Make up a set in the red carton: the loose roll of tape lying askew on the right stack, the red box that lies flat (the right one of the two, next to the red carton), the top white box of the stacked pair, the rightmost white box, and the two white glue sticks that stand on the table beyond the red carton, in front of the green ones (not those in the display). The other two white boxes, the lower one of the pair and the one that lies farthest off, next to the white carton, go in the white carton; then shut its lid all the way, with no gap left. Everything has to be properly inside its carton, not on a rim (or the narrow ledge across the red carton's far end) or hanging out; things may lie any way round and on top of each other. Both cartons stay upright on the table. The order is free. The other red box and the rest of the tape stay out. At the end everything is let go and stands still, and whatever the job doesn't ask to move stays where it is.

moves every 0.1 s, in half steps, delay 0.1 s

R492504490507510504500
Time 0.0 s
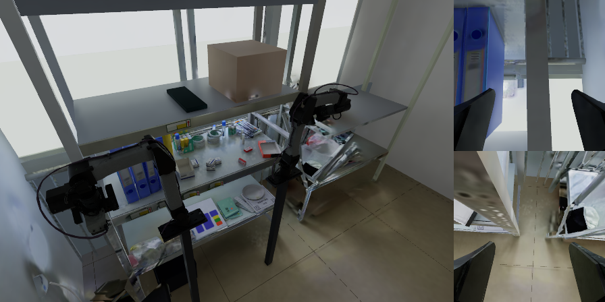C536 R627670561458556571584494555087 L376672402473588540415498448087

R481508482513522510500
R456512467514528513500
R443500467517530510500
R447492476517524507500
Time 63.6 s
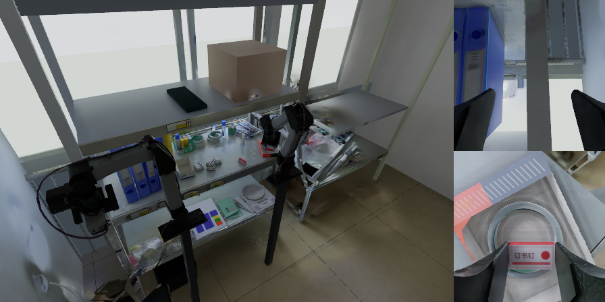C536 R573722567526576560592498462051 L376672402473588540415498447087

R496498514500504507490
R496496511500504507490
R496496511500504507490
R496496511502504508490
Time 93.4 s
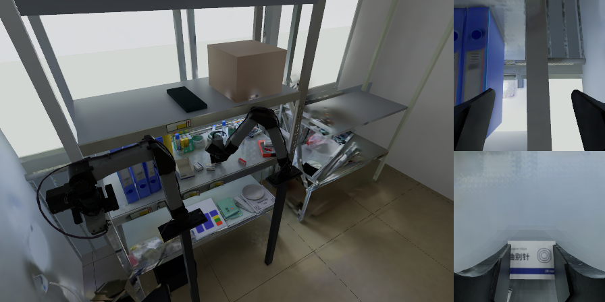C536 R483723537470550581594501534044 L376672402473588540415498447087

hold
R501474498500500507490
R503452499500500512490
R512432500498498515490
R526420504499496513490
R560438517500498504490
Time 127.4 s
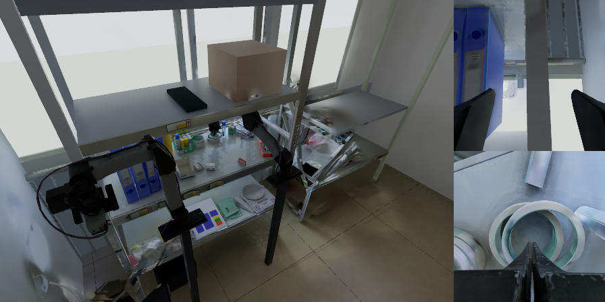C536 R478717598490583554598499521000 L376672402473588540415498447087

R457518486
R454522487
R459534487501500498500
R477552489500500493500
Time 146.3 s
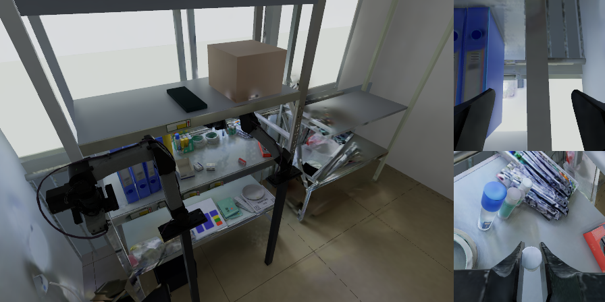C536 R500695589546534582586460468016 L376672402473588540415498447087

R444540437470468464500
R455542443473472468500
R447542436473470468500
R445546428473468468500
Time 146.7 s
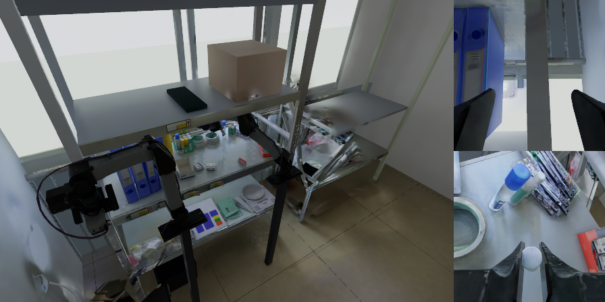C536 R492693581538535586585450483016 L376672402473588540415498447087

R449546433473470470500
R447546425476470470500
R444544421478468471500
R446542422479468472500
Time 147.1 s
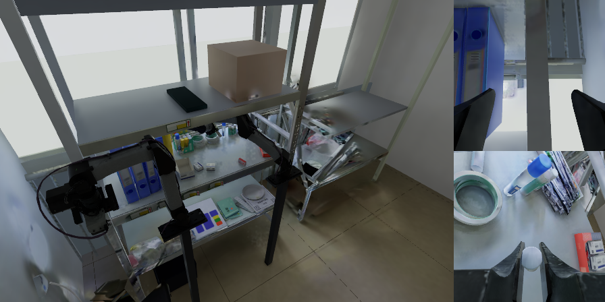C536 R484691572528537589581442499016 L376672402473588540415498447087

R450546415480468470500
R449544412483468474500
R448540411485468475500
R461544433485476478500
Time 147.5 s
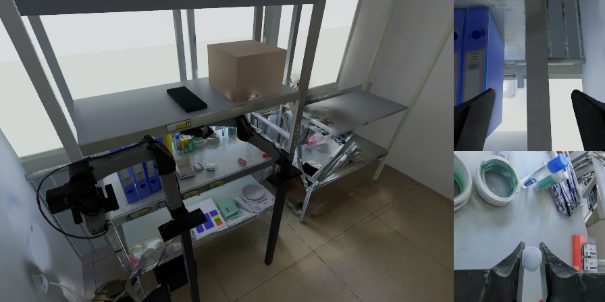C536 R476690561517538591575435513016 L376672402473588540415498447087

R463540432490478482500
R466544427493478480500
R465546414494474478500
R468544421496476479500
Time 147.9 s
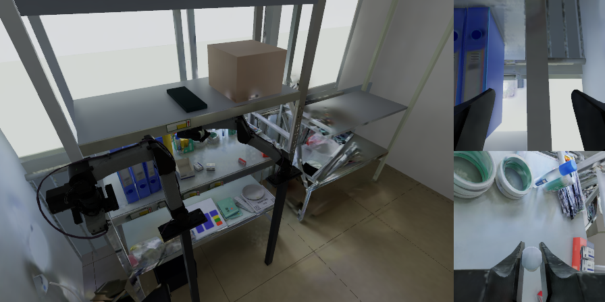C536 R470689551508538592571433522016 L376672402473588540415498447087

R470542417498476480500
R473542419501478482500
R472540417504476481500
R479540432506482482500
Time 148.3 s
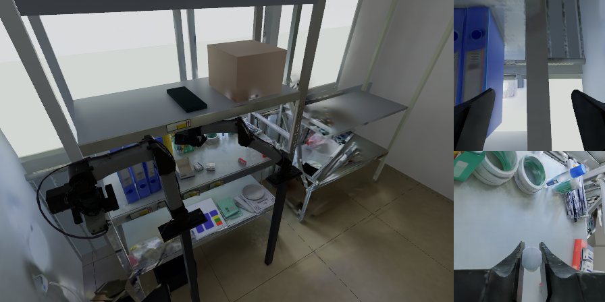C536 R465689538497538593566431530016 L376672402473588540415498447087

R489542428506482485500
R500544426508482491500
R504546442508486491500
R514526453505488503500
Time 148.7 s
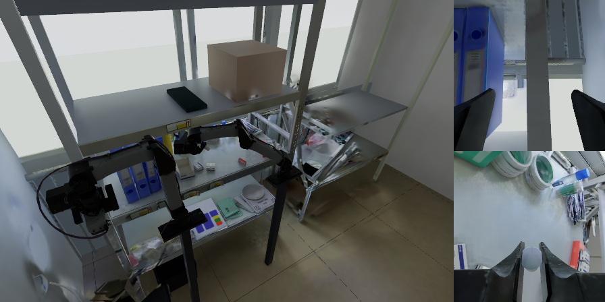C536 R464693528491535593557425534016 L376672402473588540415498447087

R522500467505490519500
R547492488501496526500
R550490497500498532500
R553496508495500536500
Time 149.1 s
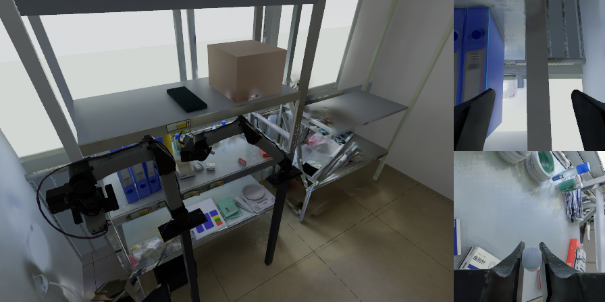C536 R472695524487533593555424535016 L376672402473588540415498447087

R555502516493504535500
R545506517492504533500
R545508522493506531500
R554510530492508530500
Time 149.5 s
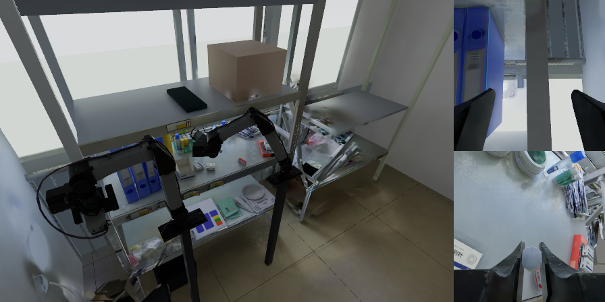C536 R483692526483533593564432535016 L376672402473588540415498447087

R568512535490508529500
R541510524490506524500
R539508521490506524500
R543514521490506524500
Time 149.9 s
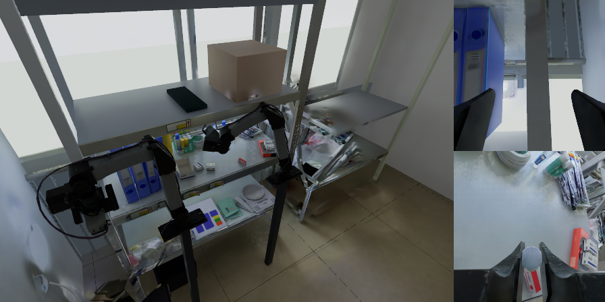C536 R495691532484532593573440533016 L376672402473588540415498447087

R567520528490508522500
R551518523489508519500
R545512522489508523500
R550516522488508528500
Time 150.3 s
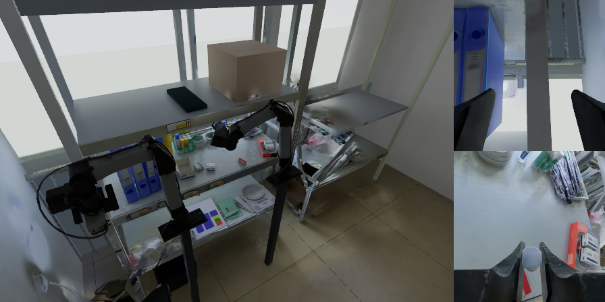C536 R505689537486532594579447529016 L376672402473588540415498447087

R568522526488512528500
R548518521488508525500
R542516520490510529500
R548520521489510531500
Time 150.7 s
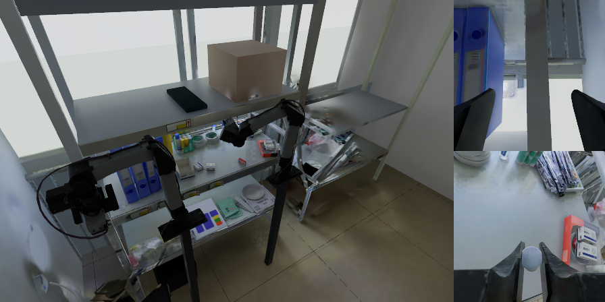C536 R517688542489531594587456524016 L376672402473588540415498447087

R564522526491514532500
R567518528492516537500
R563518528494516538500
R552520521495514536500
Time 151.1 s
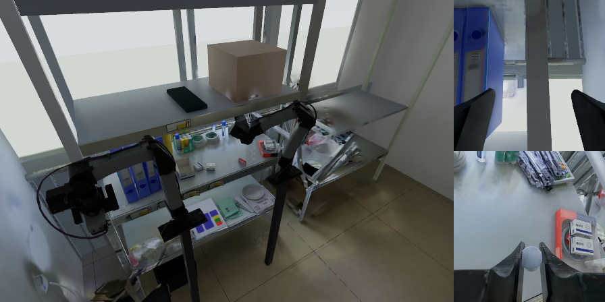C536 R530687547495530595594468515016 L376672402473588540415498447087

R551522520497516537500
R551522523497518540500
R543524521498514536500
R544530519498516538500
